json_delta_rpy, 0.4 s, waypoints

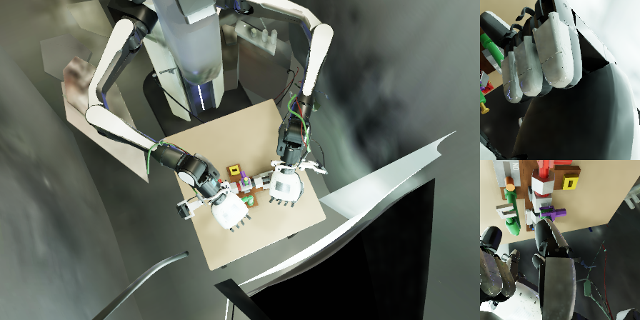R 529 -64 155, -30 64 -70, -95 -20 23, 40, tips 42 106 67, 46 41 73, 22 75 5, 35 74 -9, 46 75 -28. L 531 118 104, -38 -23 -90, 82 -53 -21, 36, tips 38 -104 73, 39 -43 75, 22 -73 14, 36 -74 -2, 51 -73 -16. Camera 766 -135 1452, -26 10 -96, 37 93 0

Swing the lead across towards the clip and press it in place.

{"right": {"position": {"x": 7.5, "y": 0.8, "z": -16.3}, "rotation": {"roll": 1.0, "pitch": 1.2, "yaw": -2.5}, "grip": 0.49, "thumb": {"thumb_x": 0.2, "thumb_y": -1.4, "thumb_z": -0.2}, "index": {"index_x": 0.0, "index_y": 1.5, "index_z": -0.4}}, "left": {"position": {"x": -0.2, "y": -0.4, "z": 0.4}, "rotation": {"roll": 0.3, "pitch": 0.2, "yaw": 0.2}, "grip": 0.43, "thumb": {"thumb_x": 0.2, "thumb_y": 1.5, "thumb_z": -0.3}, "index": {"index_x": 0.0, "index_y": -1.6, "index_z": -0.5}, "middle": {"middle_x": -0.1, "middle_y": 0.0, "middle_z": -0.1}}}
